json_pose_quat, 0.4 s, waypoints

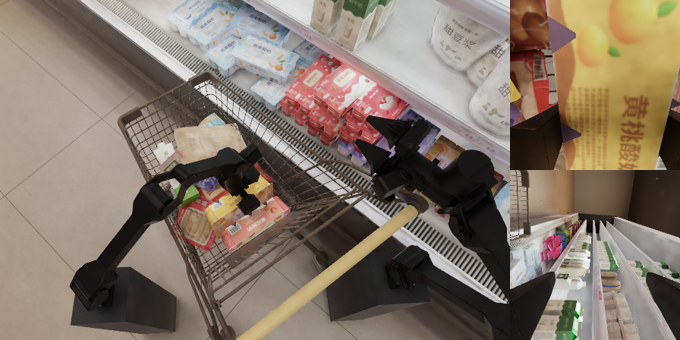R 208 -236 604, 73 68 1, -5 3 100, 86. L 300 29 63, -10 -8 -99, -83 -54 13, 57. Camera -151 3 1206, 44 -3 -90, -6 -100 0
{"right": {"position": [0.208, -0.236, 0.604], "rotation": [0.302, 0.263, 0.652, 0.644], "gripper": 0.086}, "left": {"position": [0.300, 0.029, 0.063], "rotation": [0.060, 0.876, -0.478, -0.027], "gripper": 0.057}}

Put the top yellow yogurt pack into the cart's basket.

{"right": {"rotation": [0.299, 0.260, 0.656, 0.642]}, "left": {"position": [0.300, 0.029, 0.055], "rotation": [0.060, 0.876, -0.477, -0.028], "gripper": 0.016}}
